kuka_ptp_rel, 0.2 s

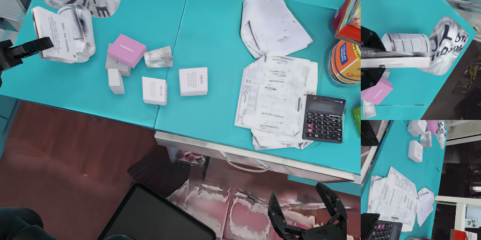R joints 22 -26 -29 -157 -26 60 45, 368 -183 168, 64 64 -42, 70 -71 0, 103. L joints 86 46 91 -132 141 28 36, 327 516 191, 70 8 -71, 54 -71 45, 27. Camera 210 24 845, 21 13 -97, 54 -84 0

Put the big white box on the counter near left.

L: PTP_REL {A1 7.52, A2 6.14, A3 11.05, A4 13.28, A5 -2.64, A6 18.15, A7 -0.87}
L: GRIP(22.3)
